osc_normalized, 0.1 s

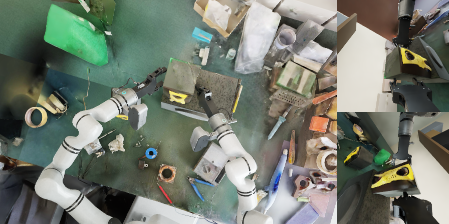R 573 171 384, 57 70 -43, 50 12 86, 0. L 546 300 382, 78 -39 -50, -58 -12 -81, 64. Camera 380 193 1592, 6 3 -100, 45 -90 0

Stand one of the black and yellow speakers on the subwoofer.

[0.013, -0.028, -0.005, -0.008, 0.005, -0.009, 1.00, 0.001, 0.028, -0.003, 0.005, -0.001, 0.002, -1.00]
